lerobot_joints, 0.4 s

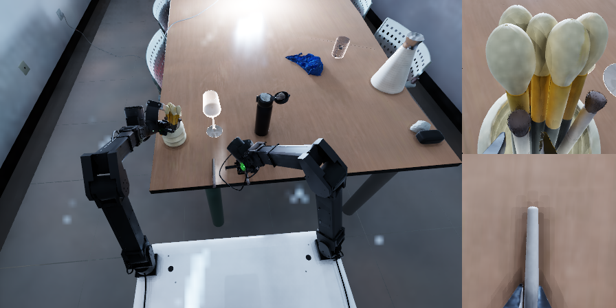R joints 40 111 70 -28 15 35, 347 -65 13, 41 1 -91, 5 -100 1, 9. L joints 2 111 80 -7 22 17, 530 258 120, 73 -36 -58, -43 -90 2, 24. Camera -179 22 881, 57 -3 -82, -8 -100 -2
{"right_j1.pos": 40.4, "right_j2.pos": 111.1, "right_j3.pos": 69.8, "right_j4.pos": -28.0, "right_j5.pos": 15.4, "right_j6.pos": 35.1, "right_grip.pos": 10, "left_j1.pos": 1.5, "left_j2.pos": 111.0, "left_j3.pos": 79.6, "left_j4.pos": -6.8, "left_j5.pos": 22.3, "left_j6.pos": 16.6, "left_grip.pos": 28}

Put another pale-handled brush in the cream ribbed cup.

{"right_j1.pos": 37.9, "right_j2.pos": 107.4, "right_j3.pos": 75.1, "right_j4.pos": -35.3, "right_j5.pos": 7.1, "right_j6.pos": 39.9, "right_grip.pos": 0, "left_j1.pos": 4.9, "left_j2.pos": 102.5, "left_j3.pos": 67.7, "left_j4.pos": 1.1, "left_j5.pos": 30.0, "left_j6.pos": 24.7, "left_grip.pos": 29}
